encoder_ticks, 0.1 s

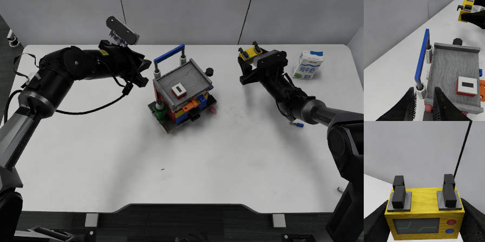R joints 7 116 -61 -25 -41 8, 531 -182 149, 89 39 -23, 42 -90 11, 62. L joints -16 89 -78 -32 41 51, 407 116 283, 55 -51 -66, -71 -70 -4, 16. Camera -14 16 840, 43 1 -90, 2 -100 0
2131,3365,1358,1761,1580,2135,62,1869,3058,1162,1688,2515,2631,16

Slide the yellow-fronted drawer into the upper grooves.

2233,3305,1318,1914,1674,2031,20,1869,3058,1162,1688,2515,2631,16
